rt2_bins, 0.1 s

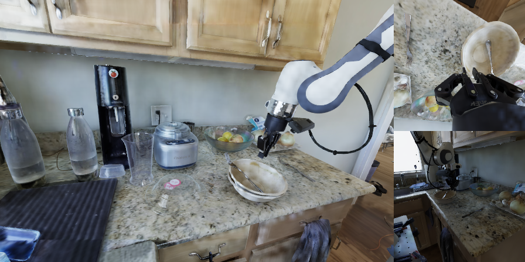R 512 194 125, 13 7 -99, -28 96 3, 26. Camera 89 679 398, 87 -39 -31, -39 -92 5

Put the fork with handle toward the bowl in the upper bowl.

0 130 116 127 127 131 124 180
